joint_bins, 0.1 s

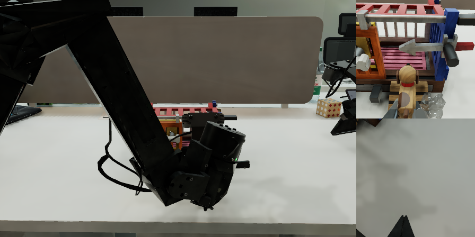R joints -12 66 51 -44 -28 -39, 295 -285 140, 52 37 -77, 57 -82 -1, 0. L joints -62 121 56 42 -60 -19, 344 -34 66, 98 -1 -21, -1 -100 1, 16. Camera -228 17 343, 95 0 -32, 0 -100 0

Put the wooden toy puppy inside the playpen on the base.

128 128 128 128 128 128 0 129 129 128 130 129 129 0
